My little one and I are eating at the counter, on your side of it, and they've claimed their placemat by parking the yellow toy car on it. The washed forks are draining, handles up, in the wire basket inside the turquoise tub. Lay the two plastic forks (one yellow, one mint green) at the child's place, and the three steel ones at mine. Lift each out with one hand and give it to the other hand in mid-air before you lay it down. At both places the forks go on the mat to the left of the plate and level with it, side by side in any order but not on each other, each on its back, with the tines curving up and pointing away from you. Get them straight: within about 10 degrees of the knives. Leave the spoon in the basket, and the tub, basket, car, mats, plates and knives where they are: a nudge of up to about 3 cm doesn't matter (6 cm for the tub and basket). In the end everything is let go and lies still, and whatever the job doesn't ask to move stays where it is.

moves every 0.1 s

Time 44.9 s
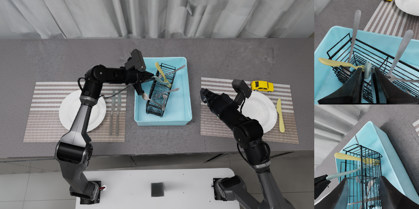C568 R548678333470557577565571473035 L502692356579556527529505405007

R509498508490516512500 L489431467506497492494
R509498507491516512500 L488429466507496492494
R510498507491516512500 L493434467505495490494
R511498507492517512500 L499440468503494488494
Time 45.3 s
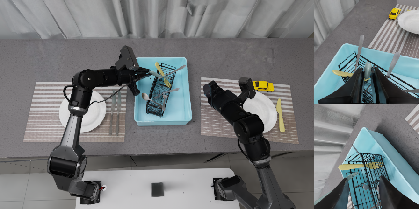C568 R550676335475560576547576456035 L499673350579548538538510408007

R511498507492517512500 L515456473498491482494
R511498507492517512500 L528470479493488477494
R511498507493517511500 L540488483488486474494
R511499507493518511500 L544497488484485471494
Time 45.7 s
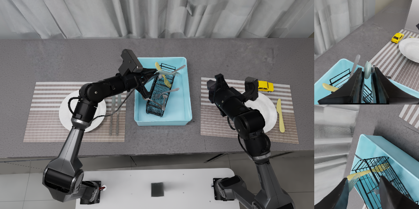C568 R553674337479562576525578443035 L508667347580535548553496415007

R511499507494518510500 L543501491484484471494
R510499506494517510500 L541500493484483471494
R509500504495513507500 L539498493486483472494
R508500502496509504500 L538496492487484472494
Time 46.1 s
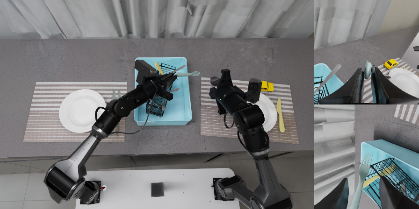C568 R554672339484563576505577436035 L523671346578520560563465430007

R506502501498505501500 L538496492489485473494
R506503500498503499500 L537497491491486475494
R506504500499502498500 L528494490495490480494
R506504500499502497500 L518491489498493485494
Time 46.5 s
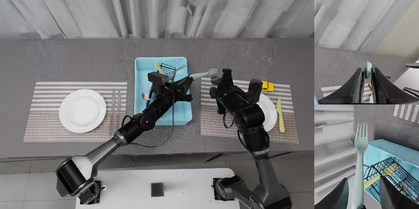C568 R555672340484564575502577436035 L537674345570508570561441446007

R505504500499502497500 L508488490500497491494
R505504500499502497500 L501486492504500497494
R505504500499501497500 L498486492505501500494
R504504500499501497500 L497485492505502501494
